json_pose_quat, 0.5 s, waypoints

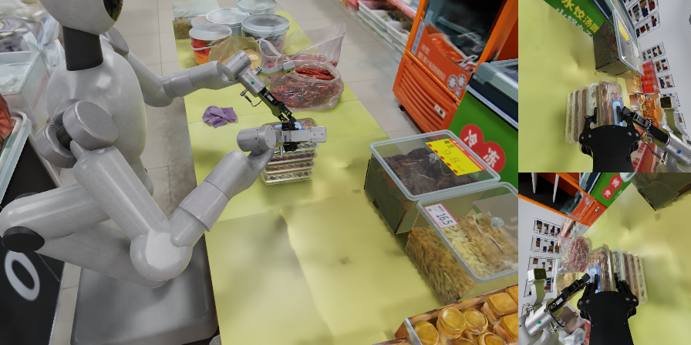R 539 -32 211, 62 59 -52, -3 -65 -76, 36. L 546 54 211, 57 -63 -52, -2 -65 76, 45. Camera 242 -848 887, 16 70 -70, 98 -22 0
{"right": {"position": [0.539, -0.032, 0.211], "rotation": [0.393, -0.859, 0.149, -0.293], "gripper": 0.036}, "left": {"position": [0.546, 0.054, 0.211], "rotation": [0.404, 0.864, 0.117, 0.276], "gripper": 0.045}}

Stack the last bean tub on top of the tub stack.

{"right": {"position": [0.536, -0.029, 0.210], "rotation": [0.395, -0.859, 0.148, -0.289], "gripper": 0.050}, "left": {"position": [0.544, 0.052, 0.209], "rotation": [0.406, 0.865, 0.117, 0.272], "gripper": 0.054}}
